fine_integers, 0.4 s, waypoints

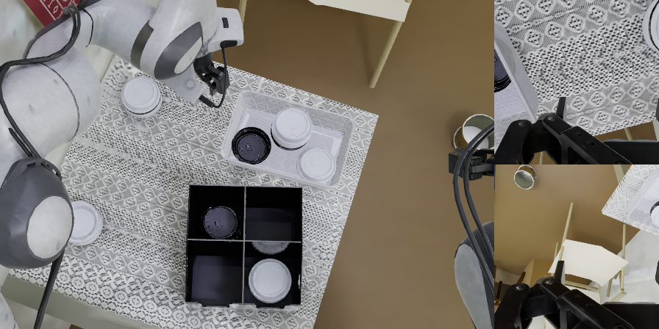R 351 -356 392, 48 0 -88, -3 100 -2, 88. L 634 77 95, 0 3 -100, 64 77 2, 87. Camera 76 5 1221, 31 -2 -95, -5 -100 0
35064,-35559,39198,-461,26420,-182,8760,63442,7746,9515,-10708,-29372,-442,8680

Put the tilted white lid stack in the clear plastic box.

35062,-35561,39201,-460,26420,-183,8760,66321,16359,8629,-10695,-29530,38,8760
